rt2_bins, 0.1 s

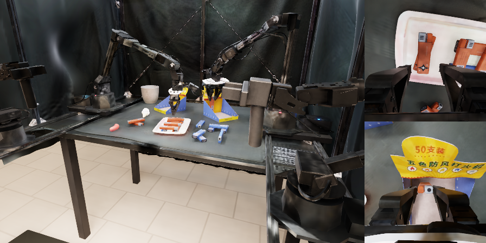R 166 -135 96, 24 24 -94, 73 -69 1, 25. L -38 12 60, 0 0 -100, -95 -32 0, 45. Camera -979 -378 350, 89 33 -32, 35 -94 0

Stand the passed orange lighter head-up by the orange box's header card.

0 129 129 125 130 128 127 255 128 128 125 129 128 128 62
